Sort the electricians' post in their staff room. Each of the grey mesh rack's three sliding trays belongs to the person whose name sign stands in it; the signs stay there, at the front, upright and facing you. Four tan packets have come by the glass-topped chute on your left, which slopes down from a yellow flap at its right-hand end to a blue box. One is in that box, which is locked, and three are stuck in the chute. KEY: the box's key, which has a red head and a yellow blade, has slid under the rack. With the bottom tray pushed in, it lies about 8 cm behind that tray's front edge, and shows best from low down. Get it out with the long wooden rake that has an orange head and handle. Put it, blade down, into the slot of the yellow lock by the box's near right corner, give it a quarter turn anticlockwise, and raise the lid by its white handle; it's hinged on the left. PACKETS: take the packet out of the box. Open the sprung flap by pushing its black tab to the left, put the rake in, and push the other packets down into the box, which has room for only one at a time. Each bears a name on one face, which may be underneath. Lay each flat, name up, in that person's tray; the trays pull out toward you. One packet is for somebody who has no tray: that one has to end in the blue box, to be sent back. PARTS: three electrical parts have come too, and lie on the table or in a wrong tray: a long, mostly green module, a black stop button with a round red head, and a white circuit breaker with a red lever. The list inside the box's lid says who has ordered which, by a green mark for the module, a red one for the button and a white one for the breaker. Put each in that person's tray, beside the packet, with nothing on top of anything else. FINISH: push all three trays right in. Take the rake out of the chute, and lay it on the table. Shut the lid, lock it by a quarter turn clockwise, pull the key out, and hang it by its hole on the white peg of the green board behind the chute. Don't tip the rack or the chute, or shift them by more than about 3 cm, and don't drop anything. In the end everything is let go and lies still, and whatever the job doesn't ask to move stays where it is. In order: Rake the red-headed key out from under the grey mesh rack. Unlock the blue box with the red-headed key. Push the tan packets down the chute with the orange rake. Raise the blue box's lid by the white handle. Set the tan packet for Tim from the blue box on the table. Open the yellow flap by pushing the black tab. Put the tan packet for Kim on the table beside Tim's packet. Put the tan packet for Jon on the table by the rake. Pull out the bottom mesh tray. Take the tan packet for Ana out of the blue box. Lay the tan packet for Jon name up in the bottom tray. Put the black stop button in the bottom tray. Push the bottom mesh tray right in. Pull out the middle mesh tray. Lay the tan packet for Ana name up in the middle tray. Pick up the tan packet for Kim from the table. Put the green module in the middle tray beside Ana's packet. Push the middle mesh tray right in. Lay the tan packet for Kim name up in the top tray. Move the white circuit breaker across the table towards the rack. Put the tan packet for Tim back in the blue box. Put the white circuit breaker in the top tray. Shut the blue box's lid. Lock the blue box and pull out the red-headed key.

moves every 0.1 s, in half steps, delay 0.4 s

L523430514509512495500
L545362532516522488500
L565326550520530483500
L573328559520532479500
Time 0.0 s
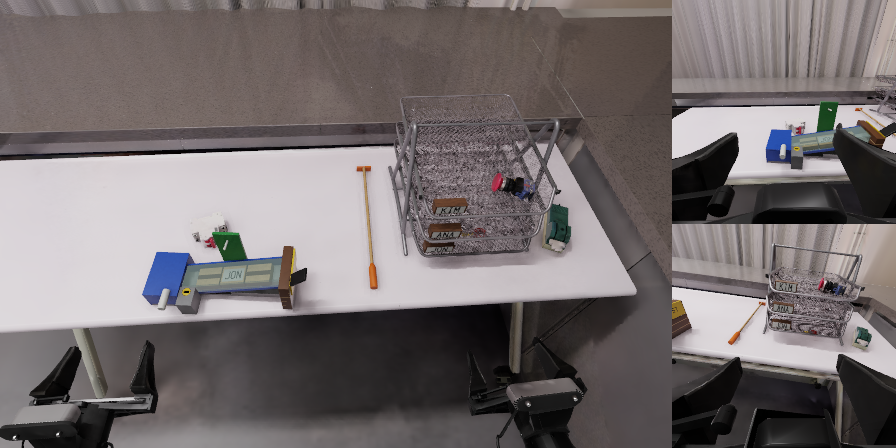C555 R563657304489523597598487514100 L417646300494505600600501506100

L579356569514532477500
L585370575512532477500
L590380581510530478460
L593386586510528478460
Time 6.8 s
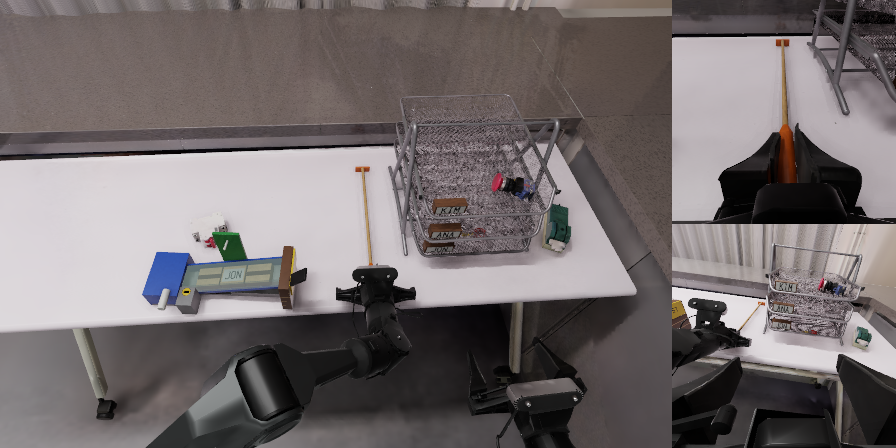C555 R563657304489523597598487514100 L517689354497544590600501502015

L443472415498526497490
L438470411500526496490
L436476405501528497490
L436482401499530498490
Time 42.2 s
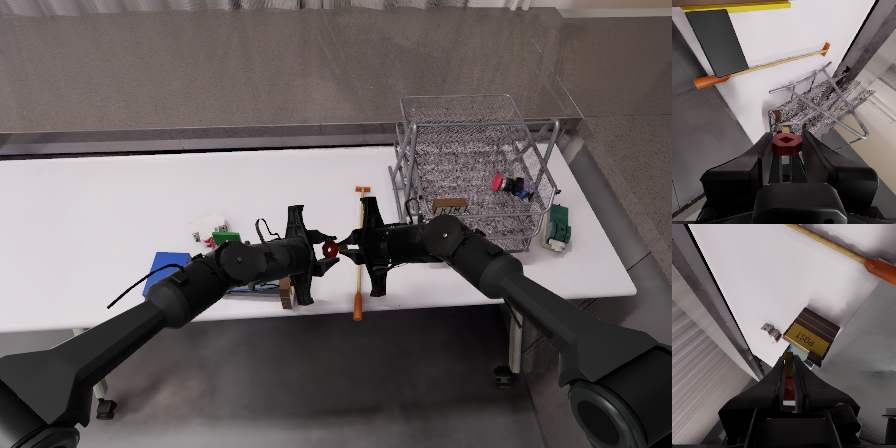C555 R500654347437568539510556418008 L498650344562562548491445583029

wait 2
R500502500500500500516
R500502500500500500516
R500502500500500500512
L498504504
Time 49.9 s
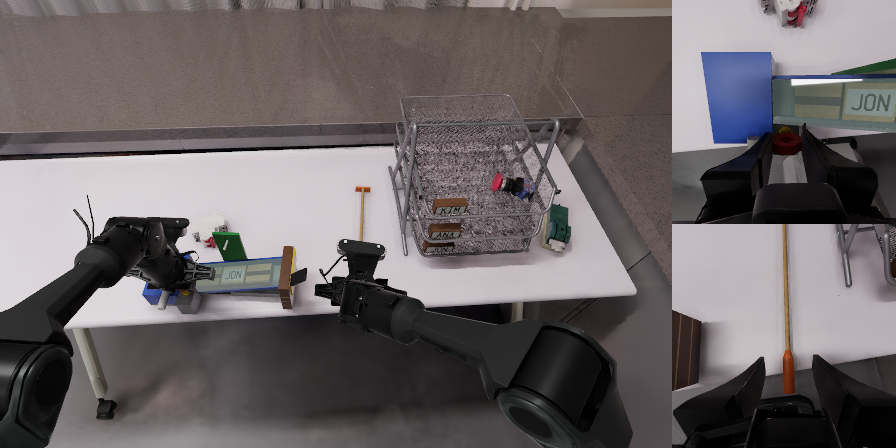C555 R510682340505585552600500491049 L424679340497599514600504496029

R495554503501498502500 L495492508503416501490
R493542504 L493492509503416501490
R496526505 L493492509503416501490
R498516504 L493490509503416501490
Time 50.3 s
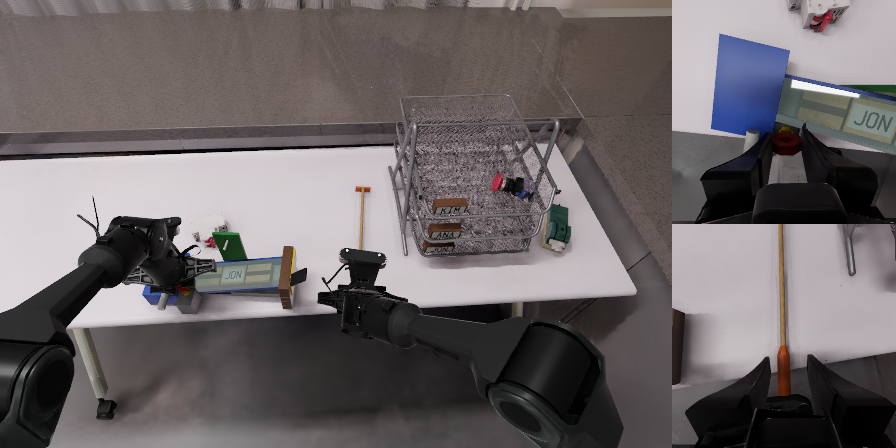C555 R511691339506586551600498491038 L424679340493599513596503529029

R498508501 L493490509503416501490
R500506500 L492490507503416501490
R500506500 L491492505503418501490
R500506500 L491492505503420501490
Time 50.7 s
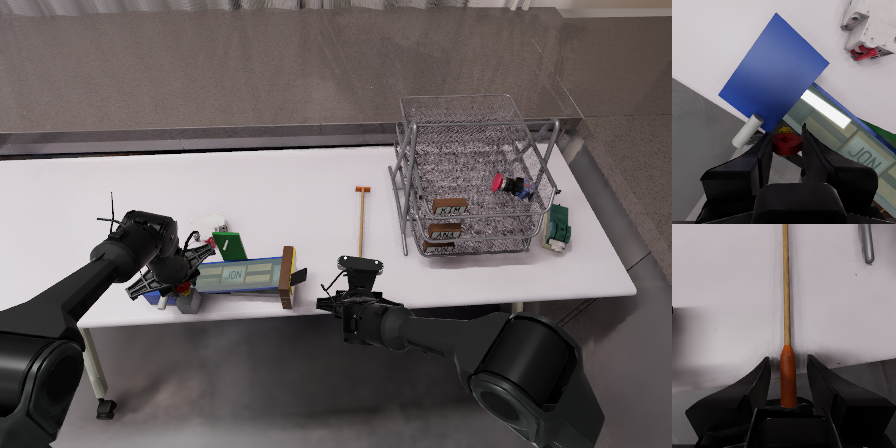C555 R510695339504585552600500492038 L424679340488599507572504570029

R500506500500500500462 L490492503502430503490
R500502500500500500462 L490492503502436503490
R500502500501500502477 L491492501502444503490
R502502499500500500485 L490494499499450503490
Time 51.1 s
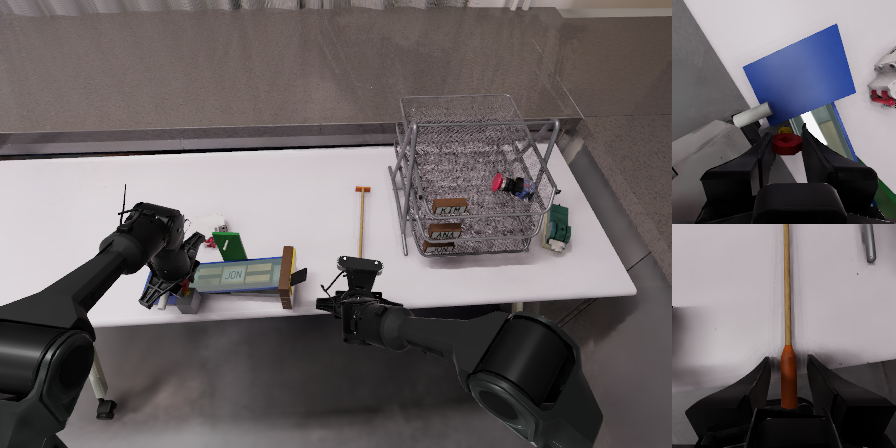C555 R510695339504585552600500492038 L424680340486599500532504595029

R502500499500500500485 L490494499499468503490
R502500499500500500485 L493494500499484503490
L493496500499494503490
L493496500499494503490
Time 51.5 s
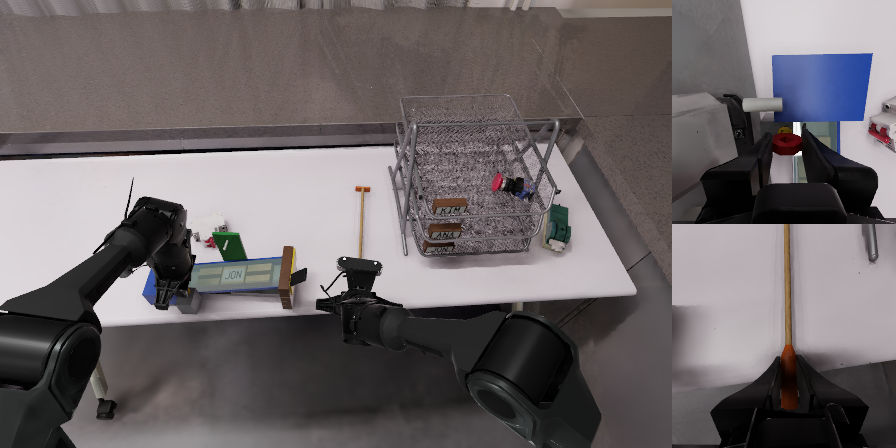C555 R510696340504585552600500492015 L423680340486599496499504600029

L494496501499504503490
L494496501499514503490
L494496501499514503517
L494494501499510503517
L493494500499506503514
L491496493496504505500
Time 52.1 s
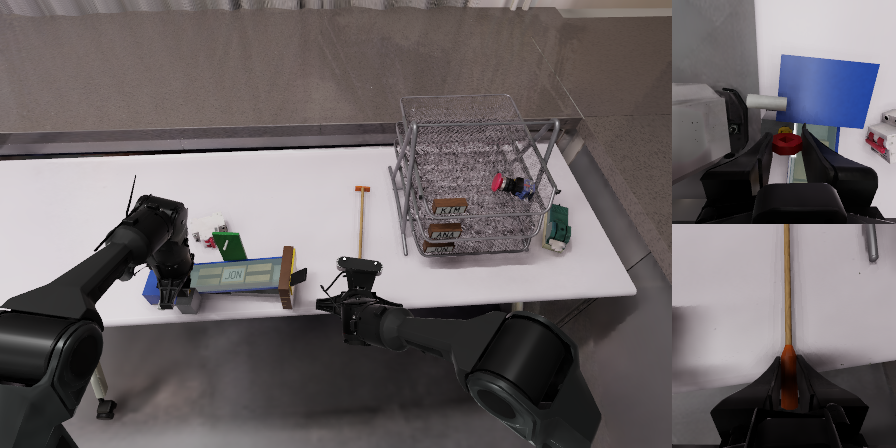C555 R510696340504585552600500492015 L423680340486599495496504600029

L490496492496504505500
L490494492496502505500
L492496491
L495496491
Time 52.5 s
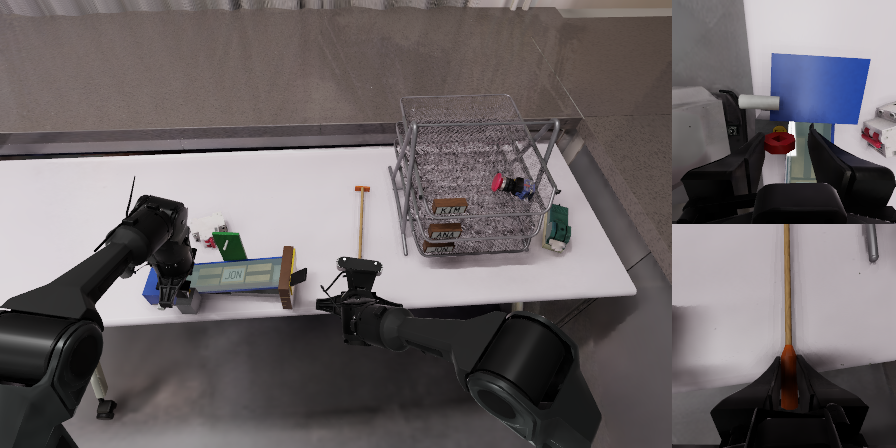C555 R510696340504585552600500493015 L424680341487599498499502600045

L497496495
L498498497
hold
hold
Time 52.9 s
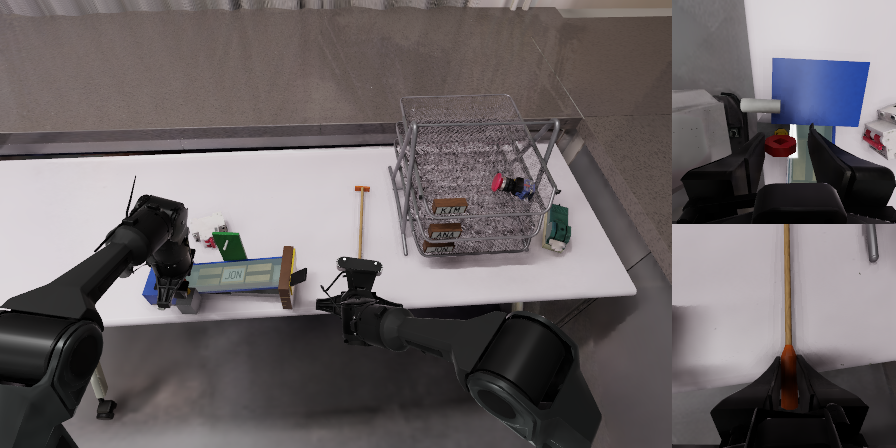C555 R510696340504585552600500493015 L423679341485599497500503600045

hold
R499464503504500500490 L499482491
R499428505512498500490 L497466483504500500500
R511386514516486492490 L491456477510518508500
R521356523518474487490 L483458475512534516500
R532346523515464479490 L476482475505562527500
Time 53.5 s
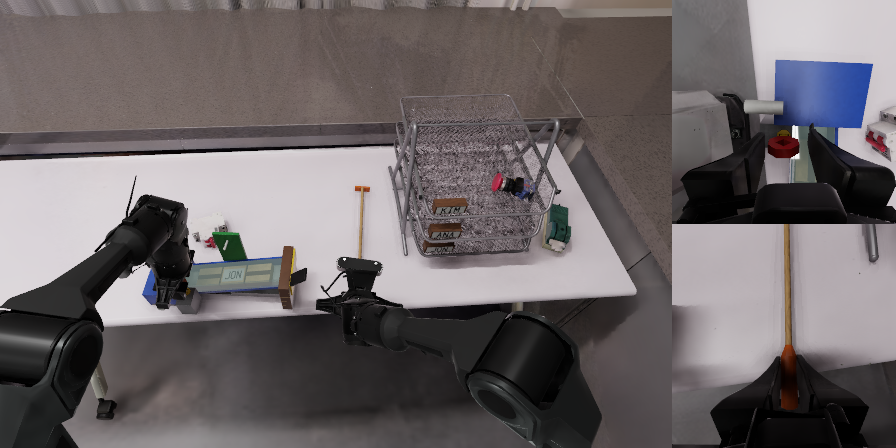C555 R510695339504585552600500492015 L422679340484599496500504600045

R540342520513460476490 L474504476498580536500
R555350507511458475490 L476516479492594542500
R566358493508456474490 L478516483489598544500
R577388466497458479490 L484514489486600543485
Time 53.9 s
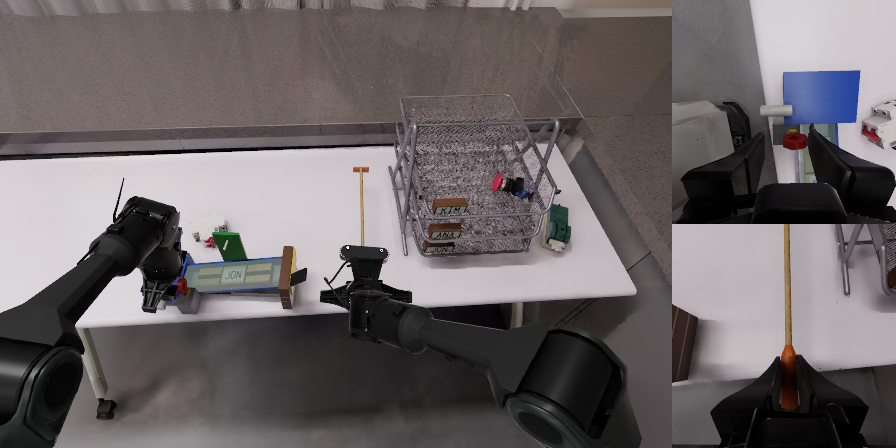C555 R514677341503581558600495503015 L420672336478597503515500599045

R582414446488460484490 L489512493486600543485
R570448430480464493490 L495512496483600542492
R555472421478466502490 L502512496483600542500
R530488422478468511490 L508510498482594541500
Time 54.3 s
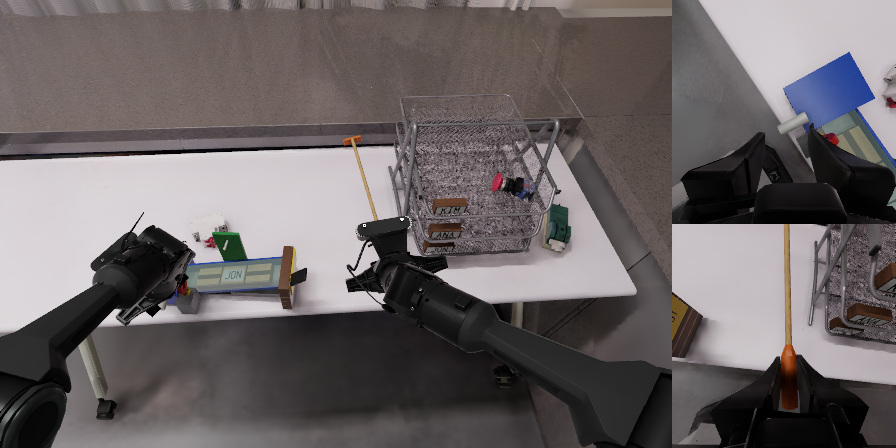C555 R526655339502580560595481523015 L415674330461591513560515578038

R515494424480468517490 L513510499483588538500
R502500425483460522490 L515508502486576532500
R493506422485452525490 L516506504488566526500
R493514449493446523490 L514504508494542517500
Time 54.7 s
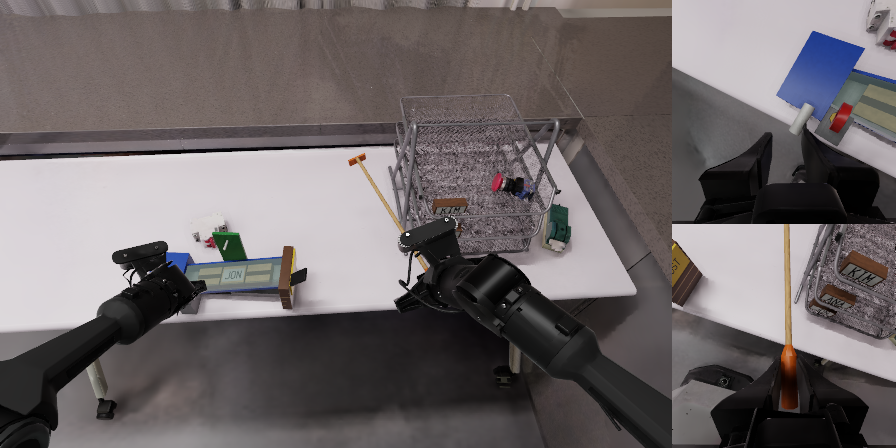C555 R540649324495588547590484541015 L415675328453583529586537535031

R494520478500446519490 L512502512498524508500
R514536515506448510490 L508502509500510504500
R531550537509452504490 L505504504499506503500
R551560546512456500490 L504506502
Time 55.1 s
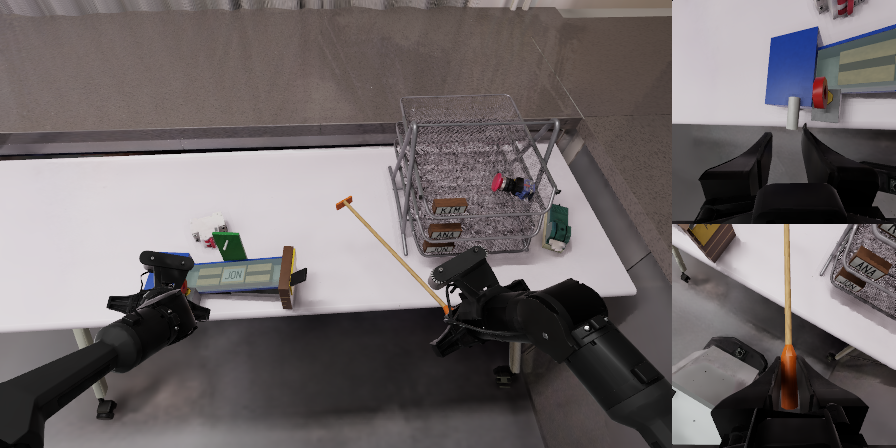C555 R544651308478592533579497561015 L416675328454579541587550501031

R562568549511460498490 L504506502
R563564546510466501490 L504506502
R558556542511472503490 L504506502
R547542535512478504490 L503506501
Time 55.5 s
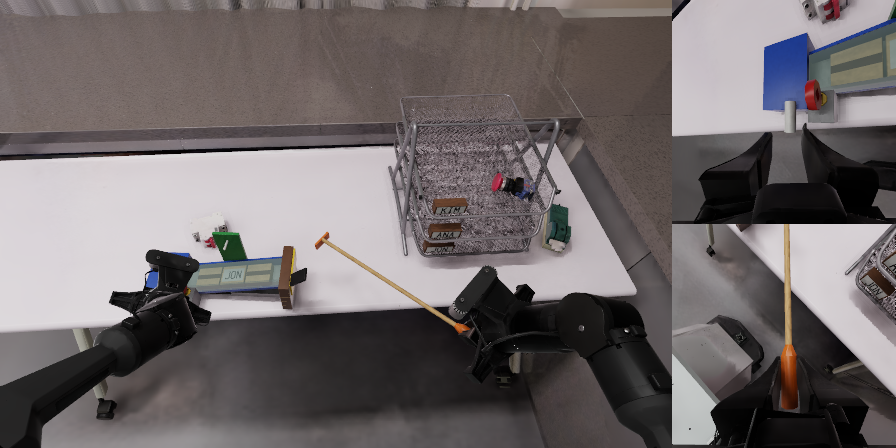C555 R552658308470592527559495581015 L417674329455578543586551499031

R538532533511484507490 L503508501
R517520529508492509490 L500508500
R501510525504498511490 L500506500
R490504522503502512490 L499504498
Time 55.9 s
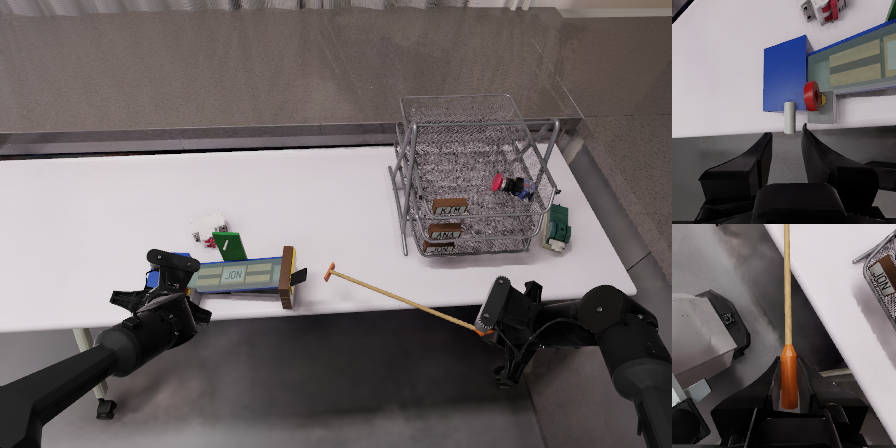C555 R564668311470592525542489590015 L417674329455578544586551498031

R487504522501504513490
R486504520499506514490
R487504522499506514490
R490500518501506513490
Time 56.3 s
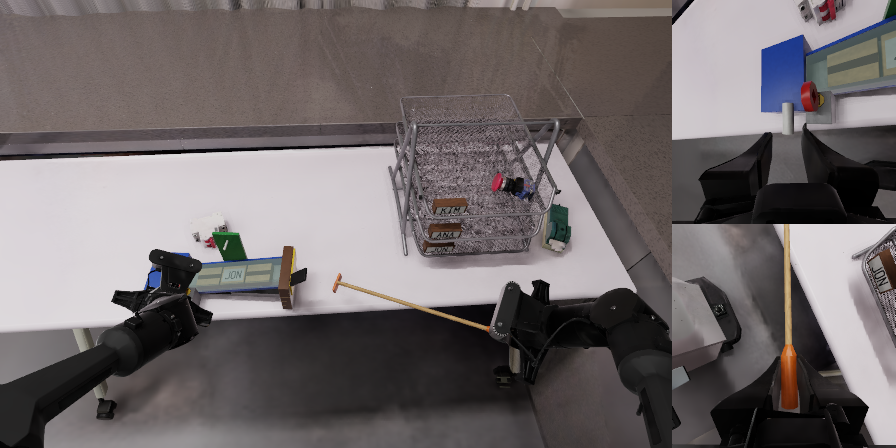C555 R568670312470592527536485592015 L417675329455578544586552497031

R495498515502504508490
R496496509
R499496505
R499496503
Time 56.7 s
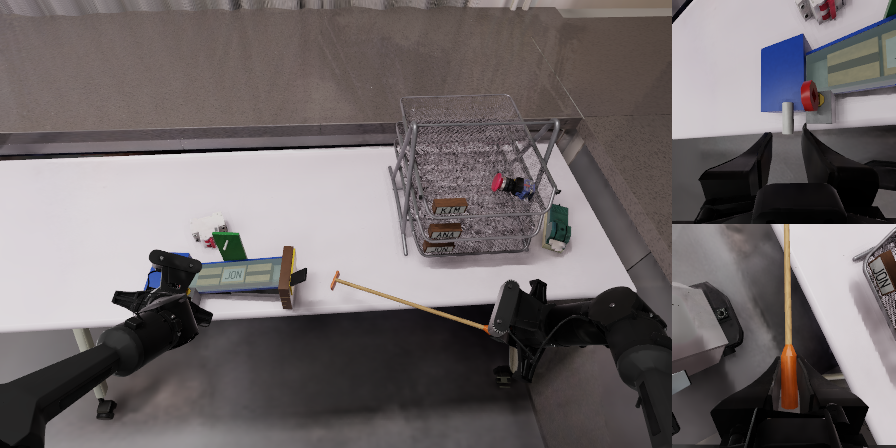C555 R566671313466590527539487591015 L417675329455578544586552497031

hold
hold
hold
hold
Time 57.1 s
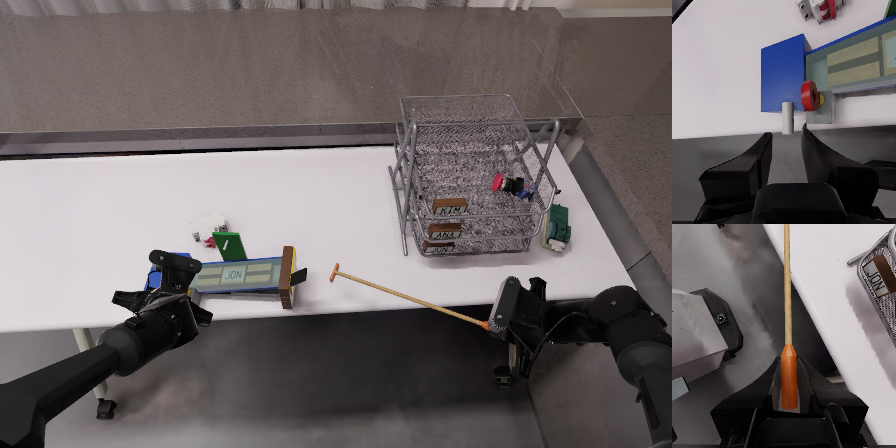C555 R566670315465590528540487591015 L417675329455578544586552497030

L494518506500500500494
L488536512500500500494
L484542516
L481536518
L483530519
L483526519
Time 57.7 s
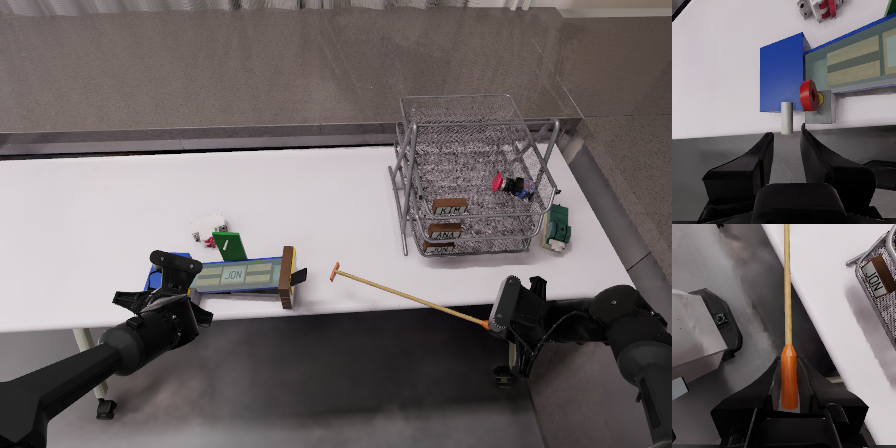C555 R566670315465590528540487591015 L417678330455578543586552496025

L488516512
L492506507
L498498504502498499491
L499496503502498499491
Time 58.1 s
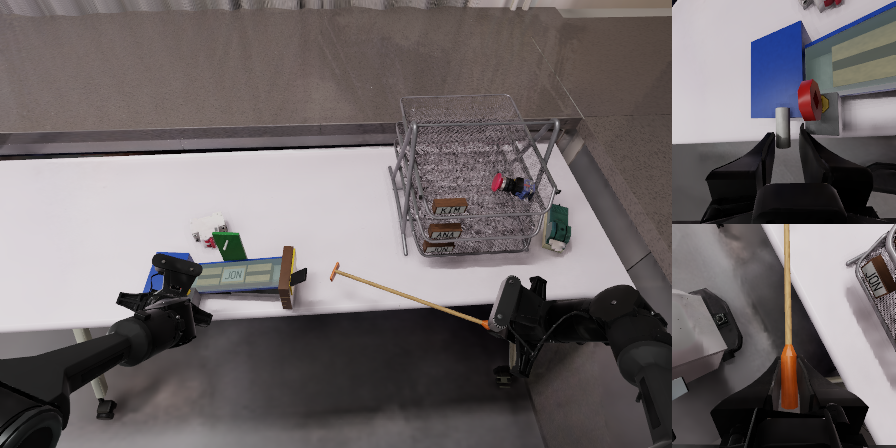C555 R566670315465590528540487591015 L414684332455578544586552496025

L495482503500498493495
L494470506501498486500
L491458508501500478500
L487450510503500475500
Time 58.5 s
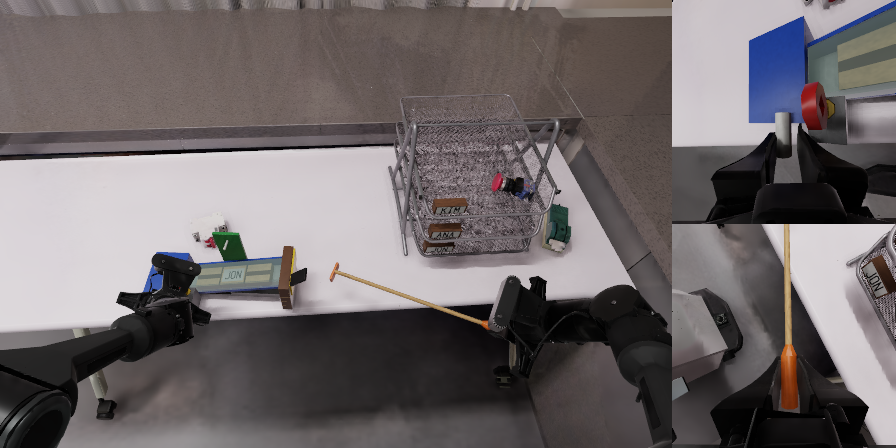C555 R566670315465590528540487591015 L413685333455578544585552496017

L479450512505500476500
L472452512506498478500
L469458511504498479500
L469464511504498479500
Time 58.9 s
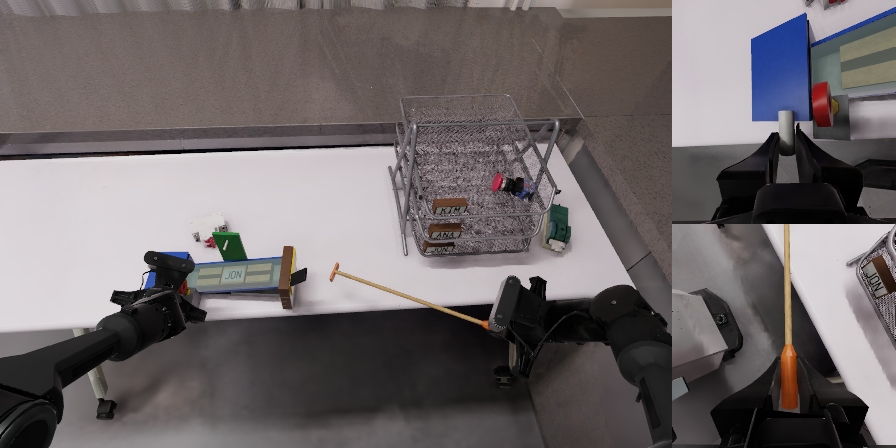C555 R566670315465590528540487591015 L413682333463583542590543494017

L474468515507500480500
L478468518508502479500
L478468522513502478500
L478468525513502478500
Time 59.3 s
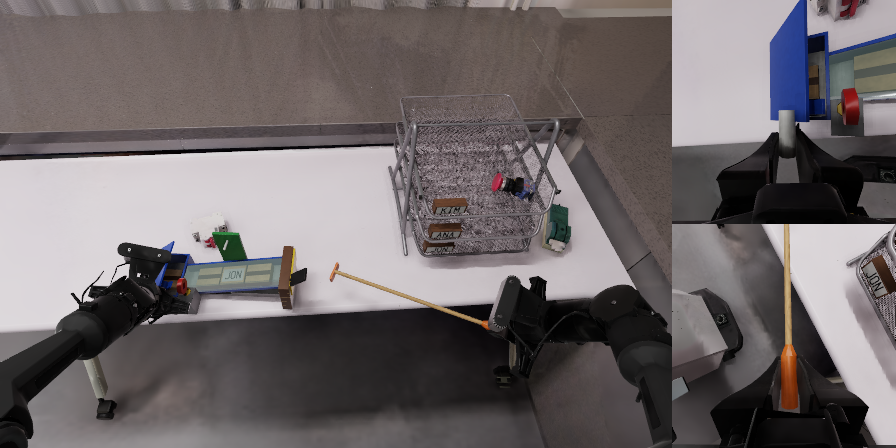C555 R566670315465590528540487591016 L407678332470587539594534496017

L474472527515502479500
L474474530515502479500
L472480531515500479500
L472486531514500480500
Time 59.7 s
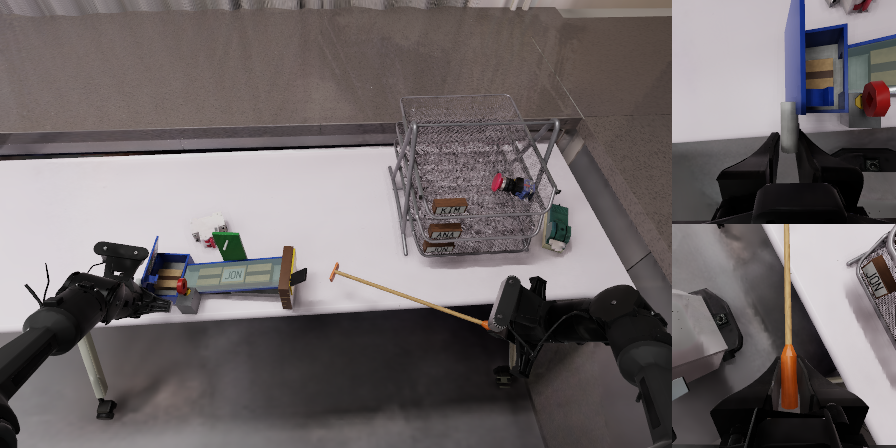C555 R566670315465590528540487591016 L402677331479591536597524495017

L475490531515498482500
L476490530516498484500
L479490531515496486500
L478492529515496486500
